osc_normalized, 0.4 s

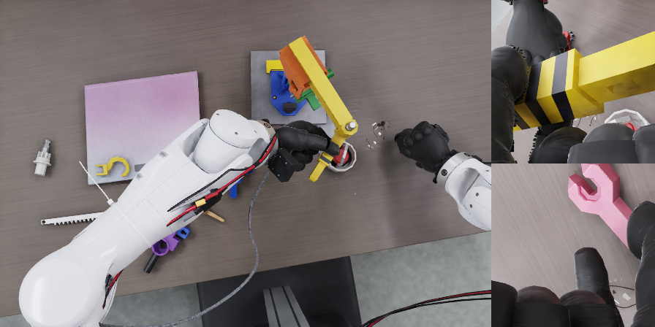R 424 -347 39, 1 -1 -100, -92 -39 0, 28, tips 10 -123 196, 12 -165 192, -3 -123 118, 10 -123 107, 23 -120 99. L 420 -124 228, -22 -98 3, -1 -3 -100, 23, tips -19 123 196, -19 156 194, -27 122 116, -12 121 111, 6 120 104. Camera 347 50 1167, 8 -1 -100, -16 -99 0

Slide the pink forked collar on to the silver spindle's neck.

[0.023, 0.012, -0.150, 0.000, 0.005, 0.005, 0.39, 0.000, 0.000, 0.000, 0.000, 0.000, 0.000, 0.000, 0.000, 0.000, 0.000, 0.000, 0.000, 0.000, 0.000, 0.000, 0.000, 0.000, 0.000, 0.000, 0.000, 0.000, 1.00, 0.000, 0.000, 0.000, 0.000, 0.000, 0.000, 0.000, 0.000, 0.000, 0.000, 0.000, 0.000, 0.000, 0.000, 0.000]
